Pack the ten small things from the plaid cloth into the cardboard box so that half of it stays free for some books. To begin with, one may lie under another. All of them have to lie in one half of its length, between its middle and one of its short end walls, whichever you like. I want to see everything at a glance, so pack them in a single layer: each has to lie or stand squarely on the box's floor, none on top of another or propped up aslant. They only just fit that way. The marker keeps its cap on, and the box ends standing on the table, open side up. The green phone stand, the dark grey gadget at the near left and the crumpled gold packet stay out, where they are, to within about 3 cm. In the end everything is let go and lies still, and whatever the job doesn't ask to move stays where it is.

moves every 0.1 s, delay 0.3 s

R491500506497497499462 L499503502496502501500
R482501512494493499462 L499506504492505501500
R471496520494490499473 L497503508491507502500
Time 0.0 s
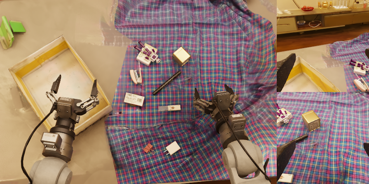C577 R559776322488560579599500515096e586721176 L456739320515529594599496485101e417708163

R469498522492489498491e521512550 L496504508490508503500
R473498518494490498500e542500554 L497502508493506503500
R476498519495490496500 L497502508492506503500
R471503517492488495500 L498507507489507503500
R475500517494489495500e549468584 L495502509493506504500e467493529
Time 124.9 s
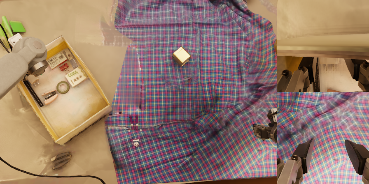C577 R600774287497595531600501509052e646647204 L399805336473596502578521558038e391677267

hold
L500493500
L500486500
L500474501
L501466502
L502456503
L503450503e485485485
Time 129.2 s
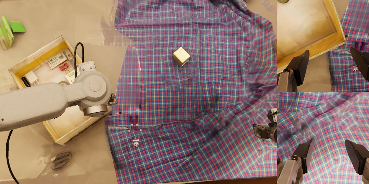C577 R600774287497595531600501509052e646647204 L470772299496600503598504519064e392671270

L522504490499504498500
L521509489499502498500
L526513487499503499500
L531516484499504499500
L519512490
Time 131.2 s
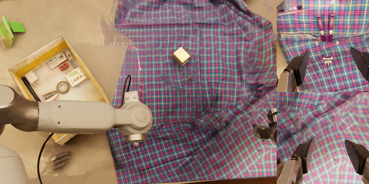C577 R600774287497595531600501509052e646647204 L497798285500600500600500509064e414686281

L500504500
hold
hold
hold
L500509498
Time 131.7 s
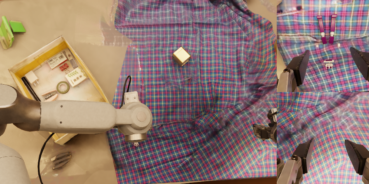C577 R600774287497595531600501509052e646647204 L497800286500600500600500509064e415688281

L500517496
L499520496
L499519499
L499514500
L498510499
L500505500500500500472
L500502500500500500472e498504496
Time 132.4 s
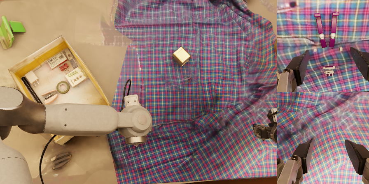C577 R600774287497595531600501509052e646647204 L497808285500600500600500509064e416690280

L500501500500500500480e498503497
L499500499500500500489
L499500500500500500489
L499500500500500500489
L499492500
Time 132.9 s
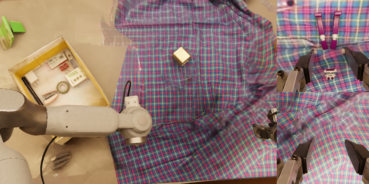C577 R600774287497595531600501509052e646647204 L497809285500600501600500509047e416691279

L499484500
L502467501
L503455502
L504469504
L503488503
hold
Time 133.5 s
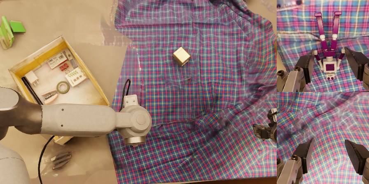C577 R600774287497595531600501509052e646647204 L496798284499600500600501509047e414688280

hold
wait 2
L499486502
L497474502
L490461509500503498490
L481455513500506498490
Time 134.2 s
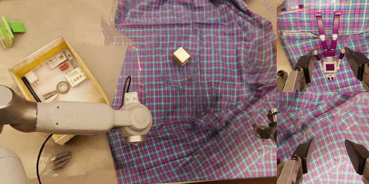C577 R600774287497595531600501509052e646647204 L496792284499600500600501509047e409682280

L475464518502508498490
L475475517502510497490
L473481515500509497490
L471486517500509498490
L470489518501509498490
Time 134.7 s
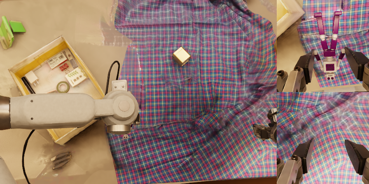C577 R600774287497595531600501509052e646647204 L486777290503600500600497497047e400672277

L468491518501509498490
L466494518500509498490
L466497519500509498490
L465498519500508498490
L465499518500508499490
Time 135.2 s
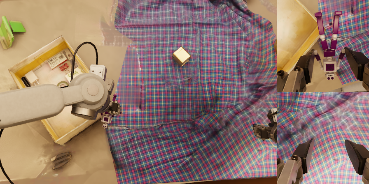C577 R600774287497595531600501509052e646647204 L472771298507600498597492479047e388661268

L465499519500509499490e505440513
L462499519500509499490e514430521
L455499521500509501490
L456500520500509501490
L460500518499509501490e515469511
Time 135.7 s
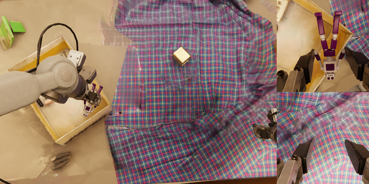C577 R600774287497595531600501509052e646647204 L458771307513599496592486463047e386646266

L461501518499509500490e514477511
L460500520500509500490
L460501519499508500490
L463501519499508499490e512492511
L464502519499508500490e517491516
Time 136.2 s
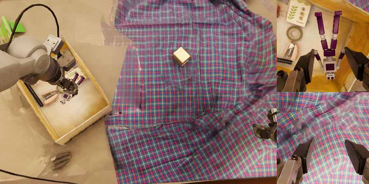C577 R600774287497595531600501509052e646647204 L440771316514599492583484446047e392629272

L463501516499508501490
L475501512500505500490
L480504509500504500490e515497513
L483505507499504500490e519497517
L480503507499503502490
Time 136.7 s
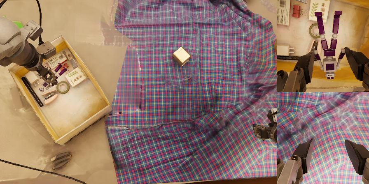C577 R600774287497595531600501509052e646647204 L425771325516598488574480435047e398627277

L484503507499502501490
L489503504499503500490
L491503504
L492503503e511500509
L492503503500502500490e512499510
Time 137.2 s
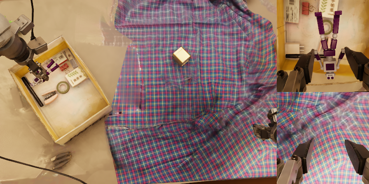C577 R600774287497595531600501509052e646647204 L419772328515598486570479432047e403627281

L490502502499503501490
L491502503
L496502502
L498501500
hold
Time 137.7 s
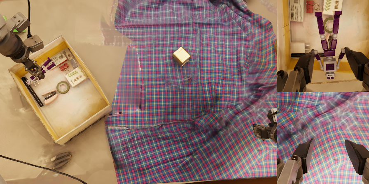C577 R600774287497595531600501509052e646647204 L416773330515598485568479430047e406628283

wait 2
L499513499
L500526500
L500535499
L500537501500499500490
L500536501
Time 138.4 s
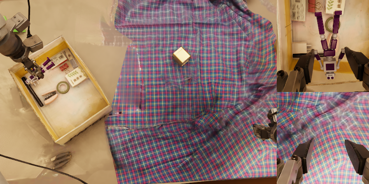C577 R600774287497595531600501509052e646647204 L415778330514598485568479430047e407632285

L500536501
L500537501
L500526501
L500520501e500521499
L500520503e500522498
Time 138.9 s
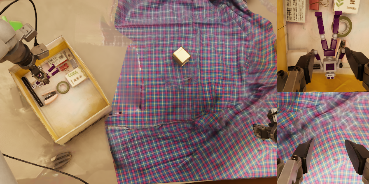C577 R600774287497595531600501509052e646647204 L415796330515598485568479430047e409647288

L500519500
L500515499
L501510502
L501507501
L501504501500499499514
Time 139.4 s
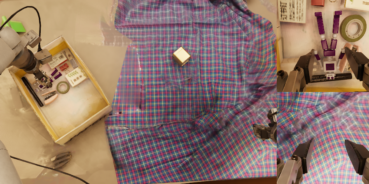C577 R600774287497595531600501509052e646647204 L415806330514598485569479430047e410657288

L502501501500499499506
hold
hold
hold
hold
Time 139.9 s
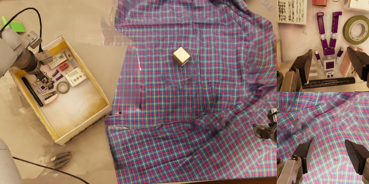C577 R600774287497595531600501509052e646647204 L415807330515598485569479431053e411659288

hold
L500492500
L500485500
L498472501
L498464500
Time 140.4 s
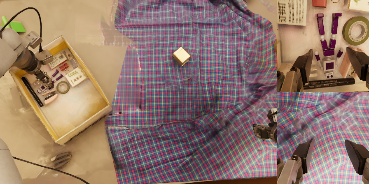C577 R600774287497595531600501509052e646647204 L416805330515598485569478431053e410655288

L499454501
L500449500
L500446500e485456484
L500446499e487458482
L502467500
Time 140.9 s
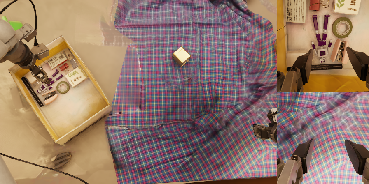C577 R600774287497595531600501509052e646647204 L415787330515598485569479431053e406643286

L501489500
L499501496
L498501498
L498500498
L498500498
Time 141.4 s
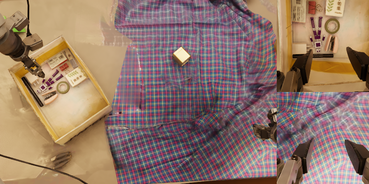C577 R600774287497595531600501509052e646647204 L416773331515598486569479431053e403631282

hold
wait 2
L514500503502500500516
L528500507504500499516
L539499509505500497511
L539499510505500497500
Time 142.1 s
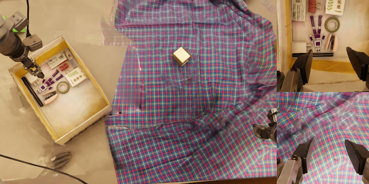C577 R600774287497595531600501509052e646647204 L416774331514598486570480431057e403630282

L540498509505500497500
L527498506503500498500
L527498505503500498500e510494506
L532499509505499498500e512494507
L538499508505501497500
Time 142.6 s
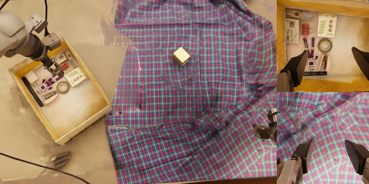C577 R600774287497595531600501509052e646647204 L433774334519598494569482430068e404629282

L525499505503501498500
L526500506503500498500
L533501508505500498500
L541500508505501497500
L528500504503500497500
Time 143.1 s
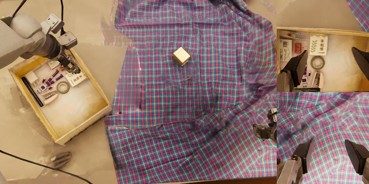C577 R600774287497595531600501509052e646647204 L446774337522598501570485430068e407628284

L527500505503500498500
L532501508504500498500e510502507
L541500508505501497500
L526500504503500498500
L527501504503500498500
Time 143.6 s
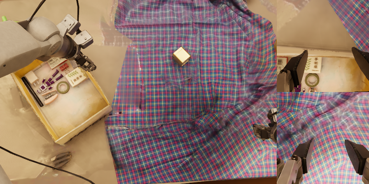C577 R600774287497595531600501509052e646647204 L462774341525596508569488429068e410629286

L532501509505500498500
L541500507505501496500
L527500504503500497500
L526501504502500498500
L532502508504500498500
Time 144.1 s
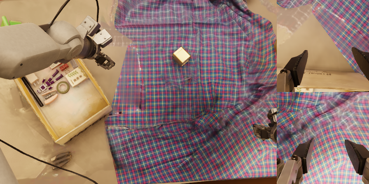C577 R600774287497595531600501509052e646647204 L477774344529594516568491428068e415632290

L540501509505500497500e506517506
L526501505503500498500e500514503
L527502504503500497500
L531502508505500498500
L539502508505501497500
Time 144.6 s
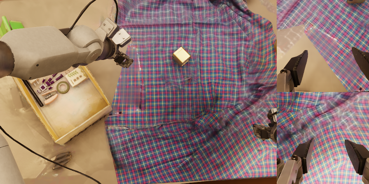C577 R600774287497595531600501509052e646647204 L492774347532592522568493427068e420637293

L526501506503500498500
L524503507503499498500e505516504
L531503510505500498500e507521504
L539504507504501497500
L527502505503500497500
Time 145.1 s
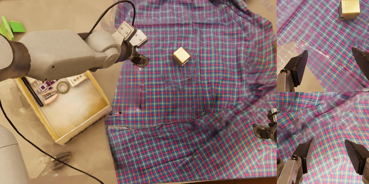C577 R600774287497595531600501509052e646647204 L506776350535589529568497427068e425643295

L525503507504500498500
L530506509504500498500
L539506508505500497500e512530503
L524504507504500498500e502526499
L524507504
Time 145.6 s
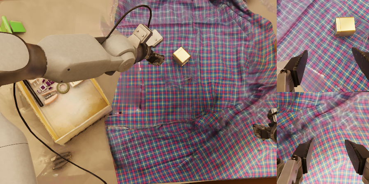C577 R600774287497595531600501509052e646647204 L520778352539586533567498426068e430650297

L528510510501499499500
L534511509502499498500e519528501
L523508506e509526498
L513512503
L509514504
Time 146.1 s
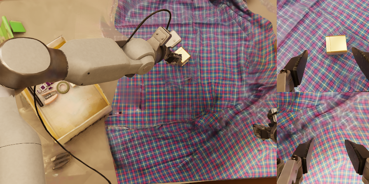C577 R600774287497595531600501509052e646647204 L534781355541583537567501425068e437661298

L508515502
L506513502e502521495
L505510502e499521494
L504508501
L503506503
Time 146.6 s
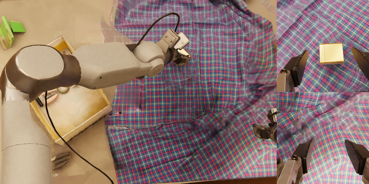C577 R600774287497595531600501509052e646647204 L539788356541583538567501426068e441670297

L504507502
L505507501e501515495
L504506501e499516494
L503503500
hold
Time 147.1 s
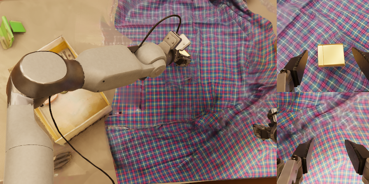C577 R600774287497595531600501509052e646647204 L541792357541583538567501426068e442675296

hold
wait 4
L499509499
L499518498500501500500
L500522497
L500521499e505521492
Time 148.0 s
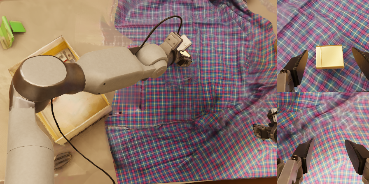C577 R600774287497595531600501509052e646647204 L541793357541583538568500426068e442680294

L501515500e502520491
L502511498
L501505500500500500471
L502501500500500500471
L502499500500500499480
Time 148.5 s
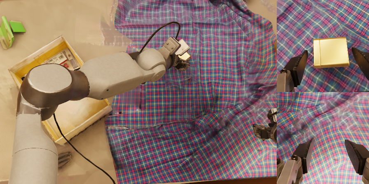C577 R600774287497595531600501509052e646647204 L541802356541583537567500426068e444686291

L502500499500500499489
L502500500500500500489
L501500500500500500489
L501492500
L500484500
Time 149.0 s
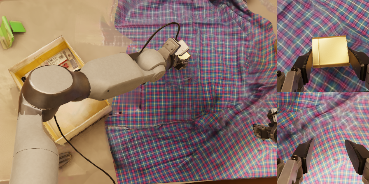C577 R600774287497595531600501509052e646647204 L541803356542583537567500426052e443686291

L501466501
L502453501e477485502
L504466502e485493500
L506486501
L502499498
hold
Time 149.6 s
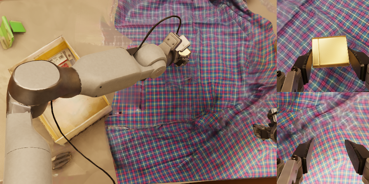C577 R600774287497595531600501509052e646647204 L541789357542583538567500426052e438682292

hold
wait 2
L495488500500496500490
L491475499500491500490
L479466497500486499490
L468464493500484498490
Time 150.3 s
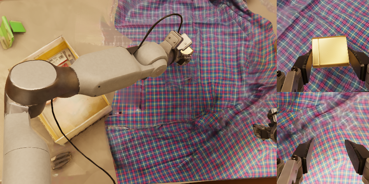C577 R600774287497595531600501509052e646647204 L539786356539583539571501429052e433681291

L464474492500486499490
L471481493500488499490
L472485493500488499490
L484492495500493499490
L483495494500494499490
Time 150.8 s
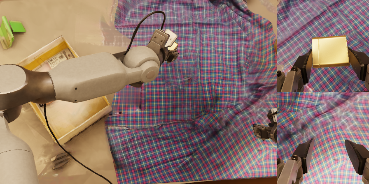C577 R600774287497595531600501509052e646647204 L521774355527583549587501450052e421680287

L473494494500490499490
L465493493500488499490
L482495495500493499490
L482497495500493499490
L473496494500490499490
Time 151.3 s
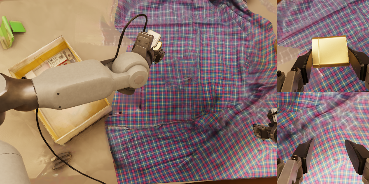C577 R600774287497595531600501509052e646647204 L508771354520583553593501464052e413680283

L464496493499488500490
L481497495499493499490e489506488
L482497496500493499490e490508487
L472498494500489499490
L465498494500488499490
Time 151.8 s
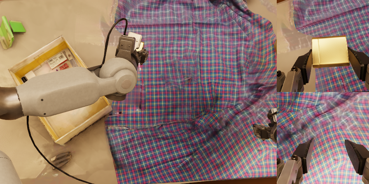C577 R600774287497595531600501509052e646647204 L496769352512583555598500478052e405680278

L480499495500493500490
L480499495500493500490
L473499494500490499490
L464499494500487499490
L480500496500492499490e493506488
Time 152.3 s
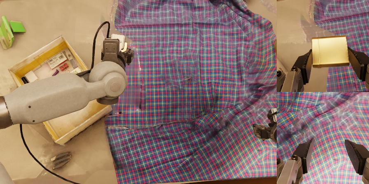C577 R600774287497595531600501509052e646647204 L480768350502583556600500497052e399682272

L480500496499493500490e493506488
L471500494499490500490
L464499494500488500490
L480500496500493499490
L480500496500493499490
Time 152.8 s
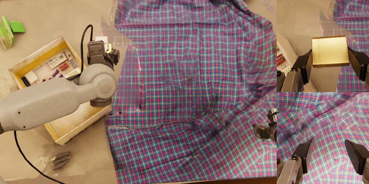C577 R600774287497595531600501509052e646647204 L465768348491583555599501515052e394682266

L471500495500489499490
L463500494500487500490
L479500496500493500490
L480500496500493500490
L472500494500489499490
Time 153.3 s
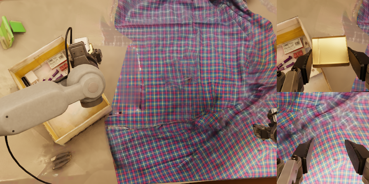C577 R600774287497595531600501509052e646647204 L451768347483583553595500531052e389681262

L466501494500488500490
L477501497500492500490
L482501497500494500490
L481500497500494500490
L482501497500494500490
